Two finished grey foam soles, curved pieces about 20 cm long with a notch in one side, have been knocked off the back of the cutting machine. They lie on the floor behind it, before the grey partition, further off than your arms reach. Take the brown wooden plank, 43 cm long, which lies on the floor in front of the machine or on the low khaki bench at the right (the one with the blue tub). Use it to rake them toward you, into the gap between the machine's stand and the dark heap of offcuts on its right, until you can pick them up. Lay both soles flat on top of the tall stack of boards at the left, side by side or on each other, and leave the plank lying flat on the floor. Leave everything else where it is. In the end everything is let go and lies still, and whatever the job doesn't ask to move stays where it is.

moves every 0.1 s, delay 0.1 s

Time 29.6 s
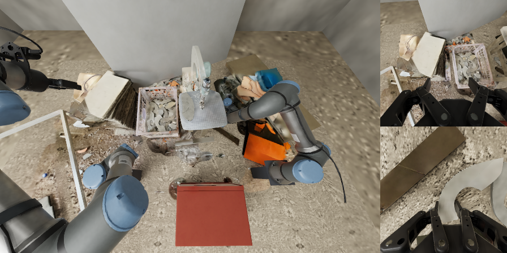C567 R586779388501600500472501596042 L372608334503585552600501493087

R523427494500498500490 L550498480502519498500
R520424489500496500490 L553498479502520497500
R517421485500495500490 L555497477502521497500
R516421484501496501490 L556497477502521497500
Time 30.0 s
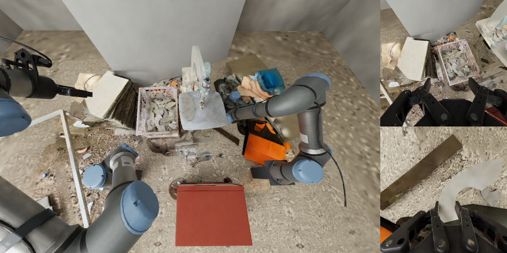C567 R593755384501600499468501595042 L389608327517584551596498471087

R516422484501496501490 L557497477502521498500
R516422483500496500490 L557497477502521498500
R516422481500496500490 L556497477502521498500
R515422479500496500490 L556497477502521497500
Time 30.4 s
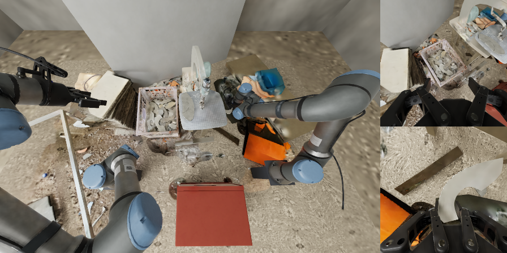C567 R599726377501600500463501593042 L410607318533582547584497446087

R513423476500495500490 L556497477502521497500
R511424473500495500490 L556497476502521497500
R510425469500495500490 L556498476502521497500
R510427467501495500490 L556498477502521497500
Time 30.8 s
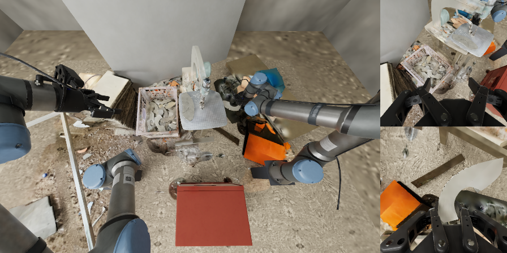C567 R603698368500600500458501591042 L430606309548580538566495425087

R509428463500495500490 L557499478502520497500
R508430460500495500490 L557499479502520497500
R506431457500495501490 L557501480502519497500
R504432455501495501490 L557502481502519497500
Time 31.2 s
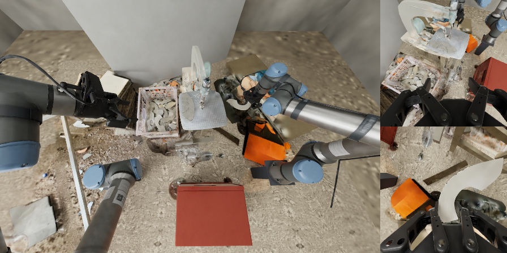C567 R606672353501600499452501588042 L451606301559577526545496411087

R503433453501495501490 L558504483501518498500
R503434453500494500490 L558505484501518498500
R498436451500494500490 L558507487501516498500
R493438449500494500490 L558507487501515498500
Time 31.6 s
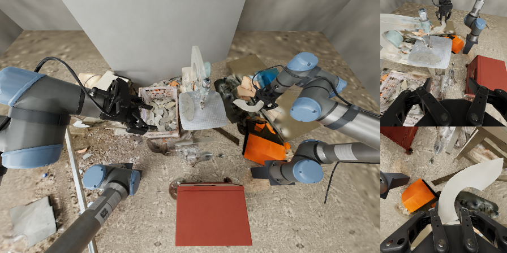C567 R607648335501600500446501584042 L473607295566574513523497403087

R481446444500494500490 L558509490501514499500
R472453443500494500490 L558509491501514499500
R458466443500494500490 L558510493501513498500
R450474444500494501490 L559510493501513498500
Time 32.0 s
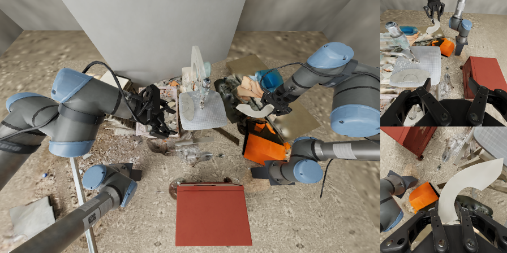C567 R597630315501600500440501580042 L494610291568573502506498400087

R442485446500494501490 L559511494501512498500
R439491448500494500490 L559510494501512499500
R441496453500494500490 L553510495501511499500
R444496456500495500490 L548509495501510499500
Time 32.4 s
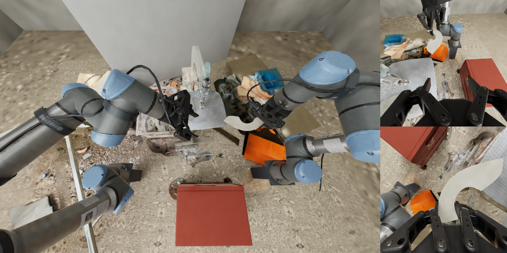C567 R574626296501600500433501575042 L516614289569572492490499401087

R457497467500496500490 L536507496501507499500
R467497474 L528505497501506499500
R484498488 L514502499500503499500
R493499495 L506501500
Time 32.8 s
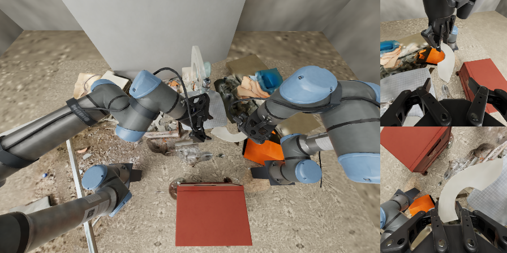C567 R561625285501600500431501572042 L526616288569571487482500402087

hold
hold
hold
L509509498
L518519496
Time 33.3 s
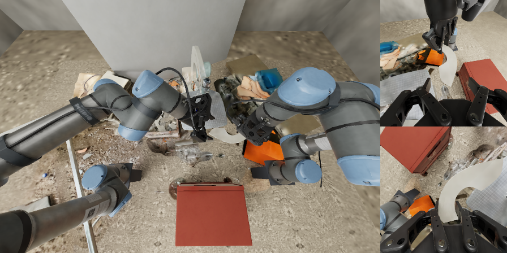C567 R561625286501600500431501572042 L527616288570570487482500402087

L524526495
L523525496
L514515497
L506507498
